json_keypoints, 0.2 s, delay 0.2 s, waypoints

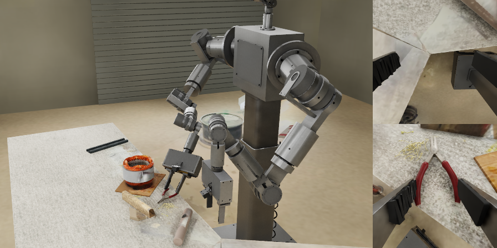R 459 178 27, 56 43 -71, 61 -79 -1, 52. L 413 527 108, 1 -2 -100, -1 -100 2, 96. Camera 937 1679 897, -32 -88 -34, -94 34 0
{"right": {"points": [392.2, 126.4, 112.2, 437.1, 206.8, 27.4, 480.7, 150.0, 26.8]}, "left": {"points": [412.1, 529.1, 228.0, 412.3, 469.3, 109.0, 413.2, 585.1, 107.1]}}

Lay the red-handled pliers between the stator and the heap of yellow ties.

{"right": {"points": [395.2, 126.5, 109.1, 442.1, 204.4, 24.2, 482.0, 152.3, 23.8]}}
